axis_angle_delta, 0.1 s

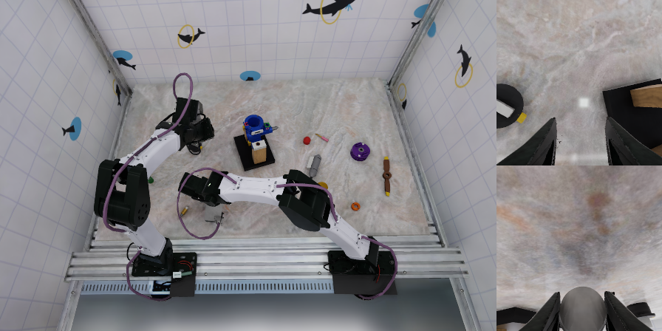R 241 146 37, 49 7 -87, 6 99 11, 31. L 428 181 128, 59 -22 -78, 7 -94 33, 35. Camera -174 2 945, 49 4 -87, 0 -100 -4

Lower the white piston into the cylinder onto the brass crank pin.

right position: -0.1 -3.7 7.0; rotation: 0.79 0.32 -0.52 18.1; gripper: 2.4
left position: 3.1 -3.2 1.5; rotation: -0.95 -0.29 0.06 24.8; gripper: 4.2
